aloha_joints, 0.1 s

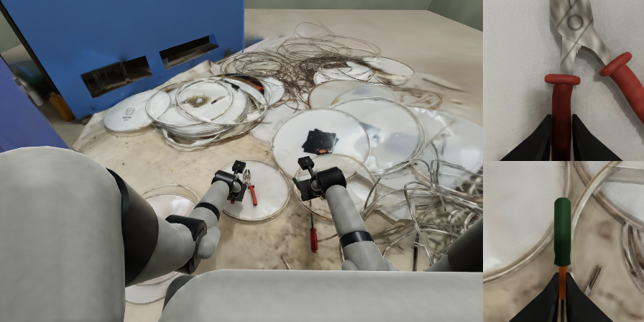R joints 6 3 -5 -99 -25 60 -30, 554 -166 93, 47 15 -87, 31 -95 1, 5. L joints -12 -6 -9 -56 -11 37 -12, 591 87 34, 47 -18 -86, -36 -93 0, 17. Torso joints 14. Base. Camera 64 60 748, 70 1 -71, 1 -100 0
[-0.202, -0.099, -0.157, -0.973, -0.191, 0.651, -0.209, 0.19, 0.099, 0.051, -0.081, -1.730, -0.439, 1.050, -0.515, 0.06, 0.014, 0.000, 0.000, 0.000]

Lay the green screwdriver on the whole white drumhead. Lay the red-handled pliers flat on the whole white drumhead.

[-0.205, -0.100, -0.155, -0.970, -0.193, 0.637, -0.212, 0.37, 0.089, 0.048, -0.078, -1.718, -0.439, 1.046, -0.515, 0.00, 0.014, 0.000, 0.000, 0.000]
